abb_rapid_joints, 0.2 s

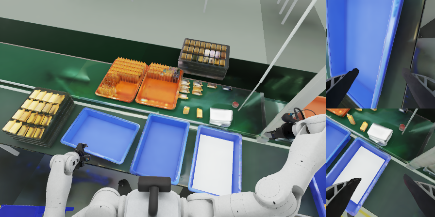R joints 86 -44 -108 -52 70 31 87, 364 -576 456, 40 15 -90, 34 -94 0, 82. L joints 133 -40 -139 -120 24 -7 -69, 335 448 139, 55 -3 -84, -83 6 -55, 82. Camera -94 -21 1285, 57 0 -82, 3 -100 3
T_ROB_R: MoveAbsJ [86.3,-43.6,-108.1,-52.1,70.2,31.4,86.8], vmax, fine, tool0;
T_ROB_R: g_MoveTo 81.6;
T_ROB_L: MoveAbsJ [133.0,-40.4,-139.4,-119.6,23.9,-6.8,-69.4], vmax, fine, tool0;
T_ROB_L: g_MoveTo 82.2;

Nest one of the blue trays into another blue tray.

T_ROB_R: g_MoveTo 81.8;
T_ROB_L: MoveAbsJ [133.4,-37.4,-136.2,-118.6,28.9,-13.1,-67.5], vmax, fine, tool0;
